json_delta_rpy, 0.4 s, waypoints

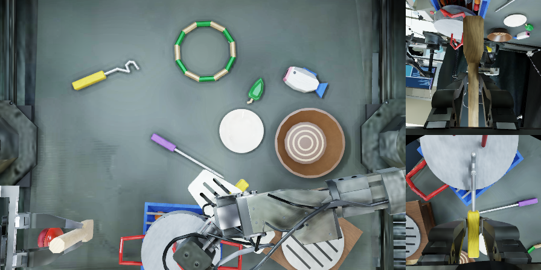R -111 -46 176, -12 11 -99, 69 72 -1, 17. L -136 186 289, -5 -89 -45, 99 1 -13, 17. Camera -2 -3 844, 3 -1 -100, 0 -100 1

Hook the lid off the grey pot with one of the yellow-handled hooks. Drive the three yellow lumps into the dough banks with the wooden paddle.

{"right": {"position": {"x": -2.4, "y": -1.9, "z": 1.0}, "rotation": {"roll": 0.3, "pitch": 0.3, "yaw": 0.2}, "grip": 0.00}, "left": {"position": {"x": 0.9, "y": -1.7, "z": 32.9}, "rotation": {"roll": -6.6, "pitch": -5.1, "yaw": -2.7}, "grip": 0.00}}
